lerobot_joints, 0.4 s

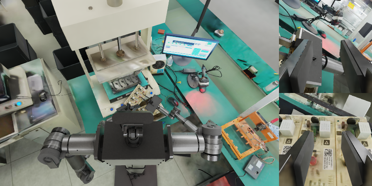R joints 123 -67 -149 -68 5 -26 13, 497 -72 111, 61 79 7, 71 -59 39, 24. L joints -65 -97 135 -123 -31 33 16, 356 -23 225, 51 -86 -5, -69 -44 57, 23. Camera -172 -17 1401, 48 -2 -88, -1 -100 1
{"right_j1.pos": 123.2, "right_j2.pos": -66.6, "right_j3.pos": -148.8, "right_j4.pos": -68.0, "right_j5.pos": 4.8, "right_j6.pos": -25.8, "right_j7.pos": 12.6, "right_grip.pos": 30, "left_j1.pos": -64.5, "left_j2.pos": -97.4, "left_j3.pos": 135.1, "left_j4.pos": -122.7, "left_j5.pos": -30.5, "left_j6.pos": 32.8, "left_j7.pos": 16.0, "left_grip.pos": 29}

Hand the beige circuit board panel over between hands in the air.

{"right_j1.pos": 122.9, "right_j2.pos": -67.4, "right_j3.pos": -147.7, "right_j4.pos": -68.1, "right_j5.pos": 3.6, "right_j6.pos": -25.0, "right_j7.pos": 13.2, "right_grip.pos": 30, "left_j1.pos": -65.0, "left_j2.pos": -96.3, "left_j3.pos": 136.0, "left_j4.pos": -122.5, "left_j5.pos": -29.3, "left_j6.pos": 31.4, "left_j7.pos": 13.9, "left_grip.pos": 29}
